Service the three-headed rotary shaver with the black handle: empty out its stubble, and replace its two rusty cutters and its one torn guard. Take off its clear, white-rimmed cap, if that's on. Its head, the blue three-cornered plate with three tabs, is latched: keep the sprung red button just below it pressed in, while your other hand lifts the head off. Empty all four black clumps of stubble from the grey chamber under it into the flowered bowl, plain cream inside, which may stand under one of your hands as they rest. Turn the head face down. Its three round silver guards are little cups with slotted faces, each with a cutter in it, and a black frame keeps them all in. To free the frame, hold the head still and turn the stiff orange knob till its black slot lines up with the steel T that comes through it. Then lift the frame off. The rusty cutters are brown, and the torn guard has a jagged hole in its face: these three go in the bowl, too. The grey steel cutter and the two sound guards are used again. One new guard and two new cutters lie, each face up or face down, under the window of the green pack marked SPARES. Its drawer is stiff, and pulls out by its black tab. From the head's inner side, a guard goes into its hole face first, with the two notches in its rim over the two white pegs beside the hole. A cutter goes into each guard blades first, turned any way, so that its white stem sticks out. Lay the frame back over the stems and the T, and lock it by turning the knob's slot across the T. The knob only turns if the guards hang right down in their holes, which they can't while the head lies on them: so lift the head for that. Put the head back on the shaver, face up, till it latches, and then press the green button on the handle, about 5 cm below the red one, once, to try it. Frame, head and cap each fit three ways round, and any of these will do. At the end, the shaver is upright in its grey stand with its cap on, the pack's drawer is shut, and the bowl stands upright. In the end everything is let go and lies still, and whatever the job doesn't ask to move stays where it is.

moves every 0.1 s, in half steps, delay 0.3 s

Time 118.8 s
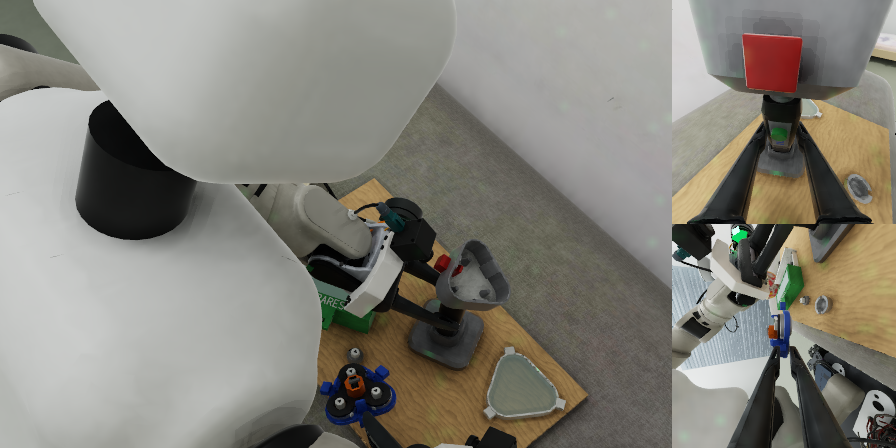C556 R504681320459533585519594472007e503646250 L531688352588537470468500405031e465640366

L500506500
L497506499
L497506499
L500508500
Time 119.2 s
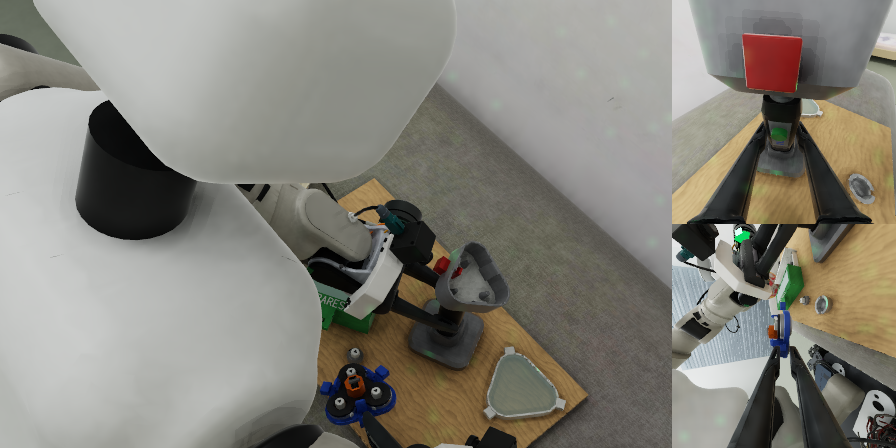C556 R504681320459533585519594472007e503646250 L531689352588537470468500405031e466641364

L500508500
L499506498
L497506499
L497506499
